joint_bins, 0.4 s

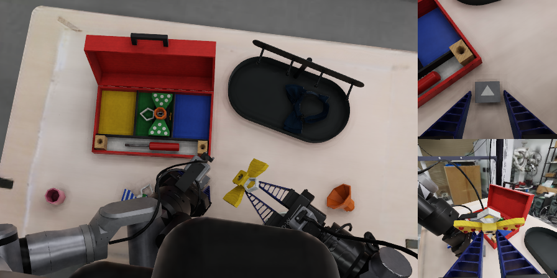R joints 14 -42 32 -100 -149 37 133, 240 -60 210, 50 86 -8, 86 -50 0, 22. L joints -15 32 -67 -96 -12 47 35, 259 53 15, 50 -29 -82, -50 -86 0, 56. Camera 137 10 1222, 18 2 -98, 14 -99 0

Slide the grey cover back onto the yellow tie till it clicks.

128 128 128 128 128 128 128 0 127 129 127 127 130 128 129 107
